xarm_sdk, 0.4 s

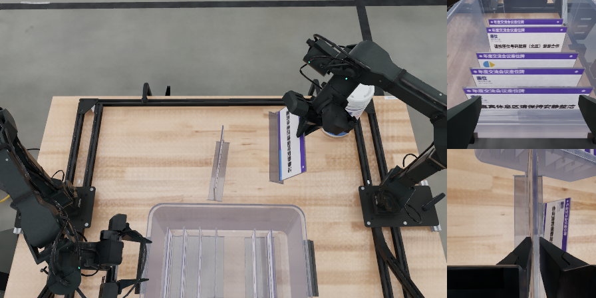R 109 -179 268, -36 47 -81, 1 87 50, 4. L -180 195 188, 0 -87 -49, -100 0 0, 79. Camera -312 16 1037, 44 0 -90, -1 -100 0
right.set_servo_cartesian([108.9, -179.1, 268.0, 148.4, -18.4, -169.5])
right.set_gripper_position(42)
left.set_servo_cartesian([-179.8, 194.8, 188.3, -179.8, -61.0, -90.4])
left.set_gripper_position(843)

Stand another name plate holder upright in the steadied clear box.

right.set_servo_cartesian([102.7, -149.2, 298.6, 145.2, -18.4, -168.5])
right.set_gripper_position(0)
left.set_servo_cartesian([-179.0, 195.6, 183.8, -177.5, -58.9, -92.7])
left.set_gripper_position(848)
